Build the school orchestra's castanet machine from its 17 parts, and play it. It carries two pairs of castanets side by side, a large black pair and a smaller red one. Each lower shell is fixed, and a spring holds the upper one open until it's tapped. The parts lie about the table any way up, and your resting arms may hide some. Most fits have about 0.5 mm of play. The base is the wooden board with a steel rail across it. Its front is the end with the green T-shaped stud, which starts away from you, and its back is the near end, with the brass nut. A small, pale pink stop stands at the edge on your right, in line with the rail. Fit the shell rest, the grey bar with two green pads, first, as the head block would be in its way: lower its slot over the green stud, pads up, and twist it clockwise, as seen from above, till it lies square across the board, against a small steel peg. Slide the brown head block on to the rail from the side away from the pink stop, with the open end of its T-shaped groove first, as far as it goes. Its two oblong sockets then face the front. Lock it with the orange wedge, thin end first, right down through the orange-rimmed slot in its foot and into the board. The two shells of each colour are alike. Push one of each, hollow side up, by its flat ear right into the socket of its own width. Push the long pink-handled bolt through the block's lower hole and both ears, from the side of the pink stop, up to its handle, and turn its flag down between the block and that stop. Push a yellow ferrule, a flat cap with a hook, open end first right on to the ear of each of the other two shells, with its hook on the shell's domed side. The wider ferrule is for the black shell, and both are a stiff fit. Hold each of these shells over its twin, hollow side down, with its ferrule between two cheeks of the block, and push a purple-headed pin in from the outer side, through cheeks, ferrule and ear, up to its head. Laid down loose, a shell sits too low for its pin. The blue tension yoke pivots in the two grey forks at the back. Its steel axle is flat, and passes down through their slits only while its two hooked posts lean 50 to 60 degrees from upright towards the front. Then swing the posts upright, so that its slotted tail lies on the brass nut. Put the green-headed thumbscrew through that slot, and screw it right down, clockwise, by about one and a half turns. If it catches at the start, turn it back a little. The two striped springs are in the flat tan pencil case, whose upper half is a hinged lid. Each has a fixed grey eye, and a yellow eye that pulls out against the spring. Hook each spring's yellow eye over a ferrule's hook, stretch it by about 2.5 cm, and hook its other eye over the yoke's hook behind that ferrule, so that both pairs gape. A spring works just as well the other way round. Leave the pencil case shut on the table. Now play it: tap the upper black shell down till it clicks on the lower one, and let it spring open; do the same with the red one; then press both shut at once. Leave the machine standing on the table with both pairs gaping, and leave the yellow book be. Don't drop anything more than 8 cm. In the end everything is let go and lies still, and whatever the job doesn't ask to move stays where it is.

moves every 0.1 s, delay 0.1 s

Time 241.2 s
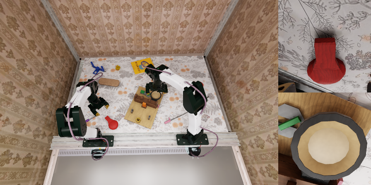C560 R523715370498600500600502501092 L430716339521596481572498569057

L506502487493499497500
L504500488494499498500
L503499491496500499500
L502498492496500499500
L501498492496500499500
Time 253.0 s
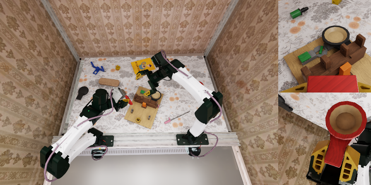C560 R495672358424564490542537417092 L476684349578539549552503415029

R490511502498498502500 L512455509532507493490
R491510501 L510457508529506493490
R492508501 L509458506528506493490
R492509501 L508460506526505493490
R492509500498499502500 L507462505525504493490
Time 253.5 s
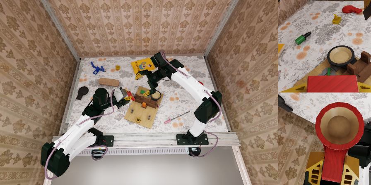C560 R494672358424564490542537417092 L480679351583527549545518413029

R492509500498499502500 L506462505524504493490
R492508500498499501500 L505465504521503494490
R493506500 L503467503519502495490
R493506500 L501469502517501495490
R493506501 L501470502515500495490
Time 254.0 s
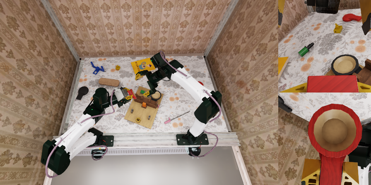C560 R494673358424564489542536417092 L482677352585521547542525413029

R493506501 L501471502515500495490
R493506501 L500471502515500495490
R493506501 L500471502514500495490
R493506501 L500471502514500495490
R494505501 L500472502514500495490
R496504500 L500472502514500495490
R498503499 L500472502514500495490
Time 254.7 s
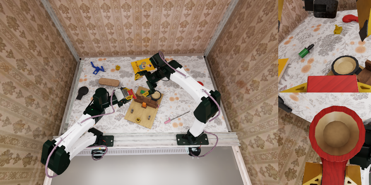C560 R493674359424564489542536417092 L482676352586521547542526413029

R498502499 L500472502514500495490
R499501498 L500472502514500495490
R499501498 L500473502513500495490
R499501498 L499476502511499496490
R499501498 L499481501509499496490
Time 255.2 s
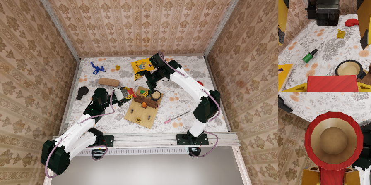C560 R493674359424564489542536417092 L482674352586517548542530414029

R499501498 L499484501507499497490
R499501498 L499486501506499497490
R499501498 L499488501505499498490
R499501498 L499488501505499498490
L499488501505499498490
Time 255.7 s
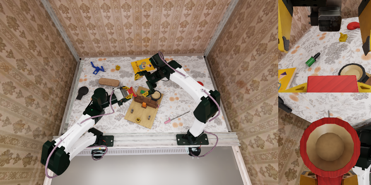C560 R493675359423563489542536417092 L482672352586515548542532415029

L499488501505499498490
L499488501505499498490
L499489501504499498490
L500490502504499498490
L500490502503499498490
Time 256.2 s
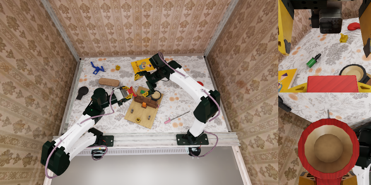C560 R492675358423563488542536417092 L482672352586515548542533415029

L500490502503499498490
L499491502503499498490
L499491502503499498490
L499491502503499498490
L500491502503499498490
L500491502503499498490
L499492501503499498490
L499493501
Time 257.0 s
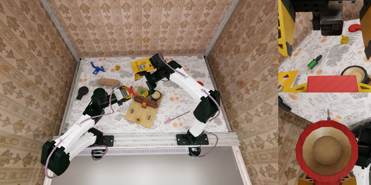C560 R492675358423563488542536417092 L482671352586513549542534416029

L499494501
L499495501
L499495501
L499495501
L499496501
L499496501
L499496501
L499496501
L499496501
L499496501
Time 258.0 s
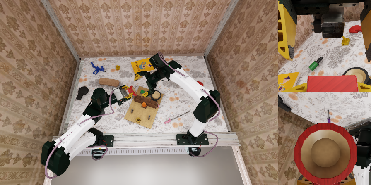C560 R492675358423563488542536417092 L482670352586512549542535416029

L499498501
hold
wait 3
R498501500
R496503500
R491506500
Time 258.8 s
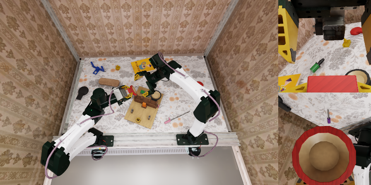C560 R492675358423563488542536417092 L482669352587511549543535417029

R488510501500500501500
R486512502
R486513503
R489508504
R491506505
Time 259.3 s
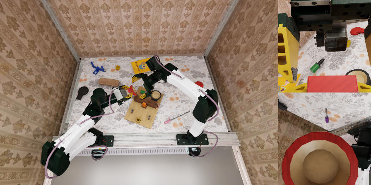C560 R488678356423562486543535417092 L482669352587511549543535417029

R492505505
R495506505
R495507505
R495508505
R496507505
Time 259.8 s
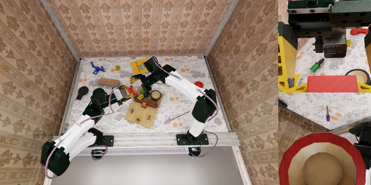C560 R485679356422561486543535417092 L482669352587511549543535417029

R495508505
R495508506502502498500
R496508506502502498500
R497508506502502498500
R498506506502502498500
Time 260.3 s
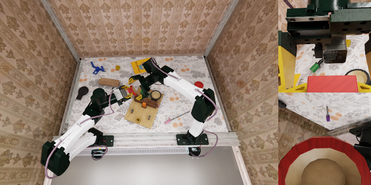C560 R483681356422561485543535417092 L482669352587511549543535417029

R499505506502502498500
R500505506502502498500
R500504506502502499500
R500504506502502499500
R500504505502502498500
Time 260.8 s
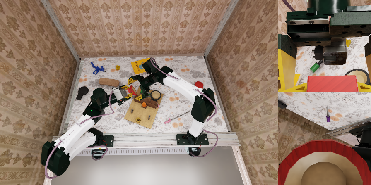C560 R483681356422561485543535417092 L482669352587511549543535417029

R500503505502502498500
R500502505502502498500
R501502506502502499500
R501502506502502499500
R501502506502502499500
R501502505502502498500
R501503505502502498500
R501502505
R501502505
R501502504
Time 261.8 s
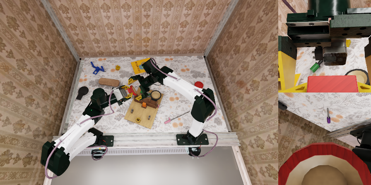C560 R483682356422561486543535417092 L482669352587511549543535417029

R501502504
R501502504
R500502504
R501502504
R500501504
R500501503
R500501503
R500501503
R500501503
R500501503
R500501503
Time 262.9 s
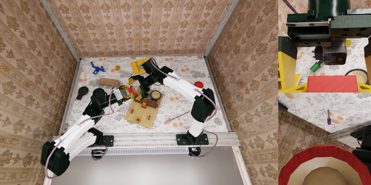C560 R483682356423562487543536417092 L482669352586511549543535417029

R500500502
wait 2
R500498501
R500498501
R500498501
R500498501
R500498501501500501460
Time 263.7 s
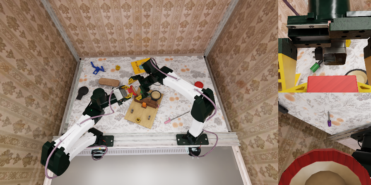C560 R483683357423563487542536417092 L482669352586511549543535417029

R500498501501500501460
R499498501501499501460
R500498500500499501460
R500498500500499501460
R499498500500499501460
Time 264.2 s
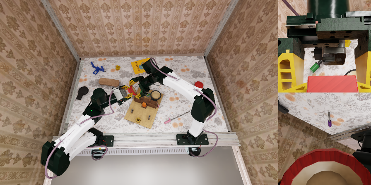C560 R483683357423562488542536417068 L482669352587511549543535417029

R499498499
R499498499
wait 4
R499498499
R499498499
R499498499
hold
R499498499
R499498499
R500498499
R500498500 L501499500500500500530
L501499500500500500530
R499498499 L500499500500500500525
R500497499
R500496499
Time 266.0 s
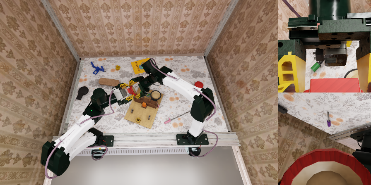C560 R483683357423562487543535417068 L482669352586511550543535417057

R500496500
R500496500
R500496500
R500496500
R500496500
R501497500
R501497500
R501498499
R500498499
R500498499
R501498499
R501498500
R501498499
R501498499
R501498499
R501498499
R501498500 L499499500
R502498500 L498500499
R503498501 L496499498
R505499501 L494499496
R506499502 L491500494
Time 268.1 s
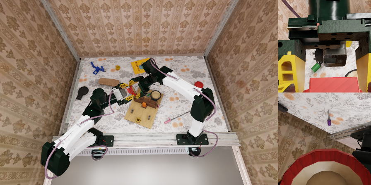C560 R482683357423562487543536417068 L481669352586510550544536417057

R508500503 L490501493
R511500504 L488503491
R513501504 L487506489498502502500
R516502505 L484507487497503503500
R518503504 L482509484497503503500
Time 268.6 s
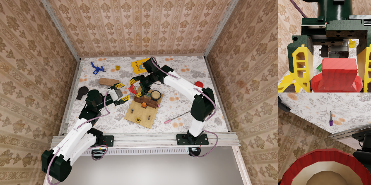C560 R484682359422561488542538418068 L476666350585508552546536419057

R520505505499500497490 L480511483497504503500
R520507506500500496490 L481511481498505504500
R519513510503500492490 L487520484500505506500
R518517515507499488490 L493528487502506509500
R517524523511499483490 L502540494506507513500
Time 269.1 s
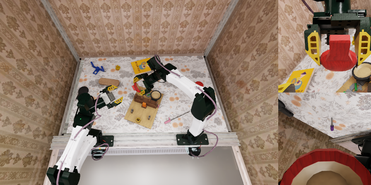C560 R489683363423563489543539419068 L467664345584507554547541421057

R519531528514499479490 L506552501508505517500
R521535530515498476490 L509556505511505519500
R523537530516498474490 L510555510515504520500
R524536530516497472490 L509552514518503521500
R525535530516496472490 L508549515521502521500
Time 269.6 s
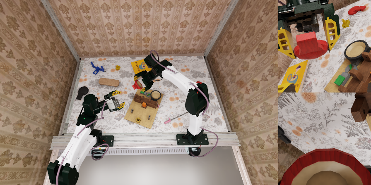C560 R491692374436577499554544429068 L470680345586518549532555423057

R525534529515495471490 L507544515523502521500
R527534529515494470490 L506543515524503521500
R527534528514494469490 L506541515524503521500
R528533528513493469490 L506540514524504521500
R527532526512492469490 L507539513524505521500
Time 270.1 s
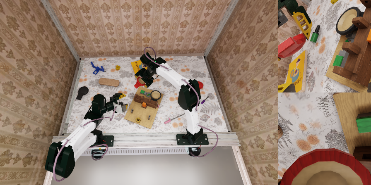C560 R496703388458590513570541441068 L474697350582530548512575435057

R527531525511491468490 L506538513524506520500
R527530524510491467490 L505534511523506519500
R527529524510491467490 L505530510523506518500
R527527519508491468490 L504521507519505514500
R527526515507492469490 L502517505515504511500
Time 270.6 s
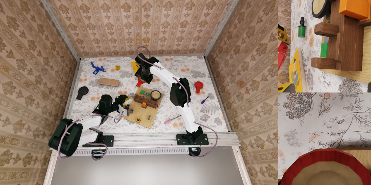C560 R499714400482596524586527456068 L477713354578540549487586450057

R524522506505494473490 L499511502511502507500
R520519497504496477490 L499509499507502505500
R516516488503498482490 L498508496504501503500
R513516483502499485490 L498509495502501503500
R511515481502501488490 L498511494501501503500
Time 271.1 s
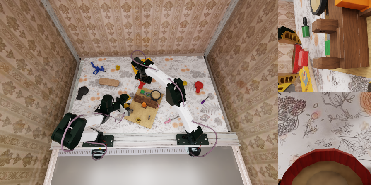C560 R502722401500596527593510463068 L478713356577538551481590461057

R508503487505502492490 L498512494500501503500
R506493493508503495490 L498512494
R507486496509503496490 L497512494499500503500
R507486496508504496490 L497512494499500503500
R507488495507504496490 L497512494499500503500
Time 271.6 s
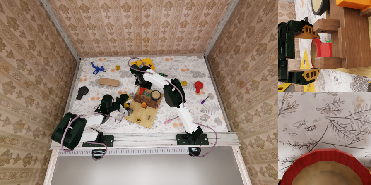C560 R502729395505597525594504466068 L478713356577538551481590462057

R507489494506504496490 L498512494499501503500
R507490493506503496490 L498512493499501503500
R506492492505503496490 L498511494
R507492493504503496490 L498510495
R508492494503503496490 L498509495
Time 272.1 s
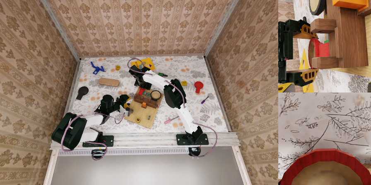C560 R501729394506596528594505465068 L478714355577538551480590462057

R509492494503503496490 L499509496
R509492494503503496490 L499509496
R509492494503503496490 L499509496
R509492494503503496490 L499508496
R509492494503503496490 L499508496
R509492494503503496490 L499508496
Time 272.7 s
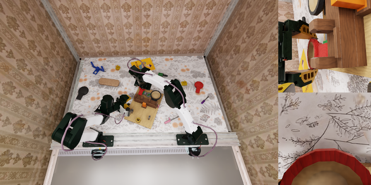C560 R501729394506596529593505465068 L478714355577539551480590462057

R507492496503502496490 L499508496
R507493500502502497490 L499508496
R507493502502502498490 L499508496
R507493503502501498490 L499506496
R507493502 L499504498
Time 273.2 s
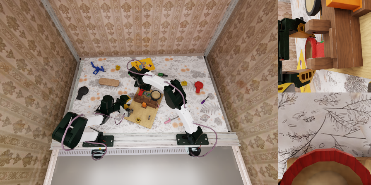C560 R501729392508595530593504464068 L478716355577540550479590461057

R507493502
R507493502
R506493503
R506493503
R505493503
R505493503
R506493503
R505493503
R505493503
R505493503
R505493503
R505493503
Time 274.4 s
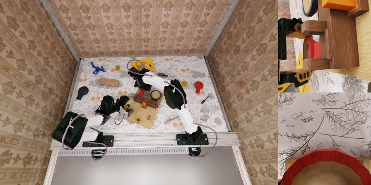C560 R501729392508595530593504464068 L478716354577540550478590461057

R505493503
R504494502
R504496501
R503498500
R503499500
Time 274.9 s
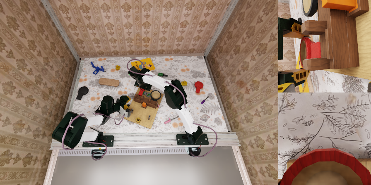C560 R502727393509594532593504463068 L478716354577540550478590461057

R503500500
R503500500
R503500500
R503500500
R503500499
R503501498
R502502496499500498490
R501503494
R501502494
R500503493
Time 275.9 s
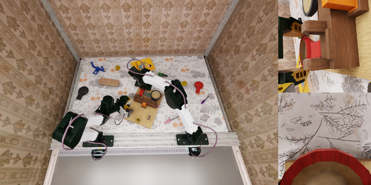C560 R502727393509594532593503463068 L478716354577540550478590461057

R499502494
R499501495
R500500496
R500500497
R500500497
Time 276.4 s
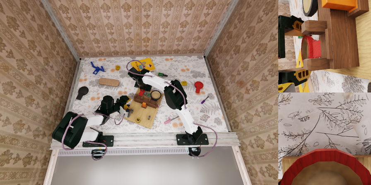C560 R502728391510594532593503463068 L478716354577540550478590461057

R500501497
R500501497
R500500497
R500500497
R500500497
R500500497
R500500497
R500501497
R501501498
R502501499
R502501499
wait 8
R501500499
R500500498
R500500498
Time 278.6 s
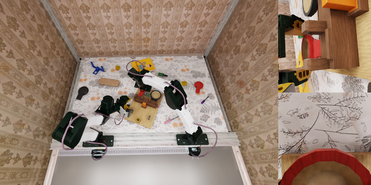C560 R502728391510594531593502463068 L478716354577540550478590461057

R499500497
R499500496
R499500496
R498500497
R498500498
R498500498
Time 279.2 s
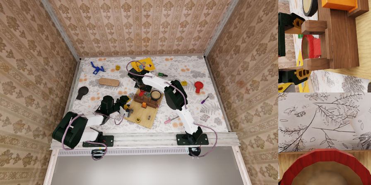C560 R502728390511594531593502463068 L478716354577540550478590461057

R498500498
R498501498
R497501498
R498501498
R497501498
R497501498
R497501498
R497501498
R498501498
R498501498
R497501498
R498501498
R497501498
R496501498
R496502498
R496501498
R496502498
R496502498
R496502498
R496502498
R496502498
R496502498
R496501498
R497501499
R500501502
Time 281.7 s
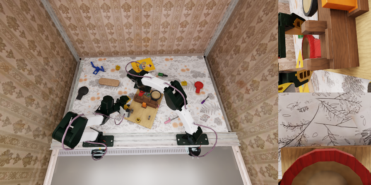C560 R501728389511594532593502464068 L478716354576540550478590461057

R501501504
R501501504
R501501502500501500507
R500501500
R499501497
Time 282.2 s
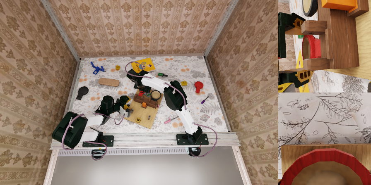C560 R501728388511594532593501464068 L478716354576540550478590461057

R498501494
R498501491
R498501490
R498500491
R499500493
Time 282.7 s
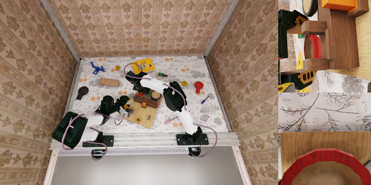C560 R499728385511594531594501465068 L478716354576540550478590461057

R501500497
R500500497
R501500498
R501500497
R500500496
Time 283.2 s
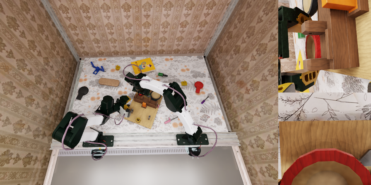C560 R498728382511594531593501464068 L478716354576540550478590461057

R500500497
R500500497
R499500497
R499501497
R500501497
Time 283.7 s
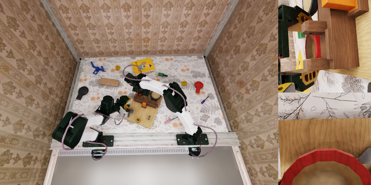C560 R498728382512594532593501463068 L478716354576540550478590461057

R499501497
R499501497
R500501497
R499501497
R499501497
R499501497
R499501497
R499501497
R499501497
R500501497
R499501497
R499501498
R499501498
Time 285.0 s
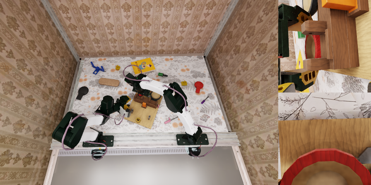C560 R498728382511594533593502463068 L478716354576540550478590461057

R500501499
R500500500500500500500
R500500500500500500525
R500500500500500500525
R501500501500500500514
R504499504
R505499505
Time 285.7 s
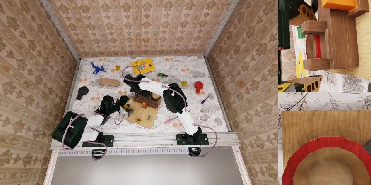C560 R497728380511594533593502464092 L478716354576540550478590461057

R505499506
R505499506
R505499506
R505499506
R505499506
R504499504
R503499504
R503499504
R503499503
R503499503
R503499504
R503499504
R503499503
R503499504
R503499504
R503499504
R503497503 L503497498498499499476
R502496502 L505494497495499499476
R501488499 L512487493489497498488
R500481496 L519480492485496497500
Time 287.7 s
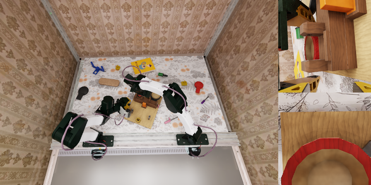C560 R497728380511594533593502464092 L478717353576542549478588459034

R502470493500502500500 L526474492480494496500
R503462492 L526477492475491497500
R516460494501506502500 L525484489472489498500
R528464494501509503500 L523487487471488500500
R526476495500508502500 L514492492478489500500
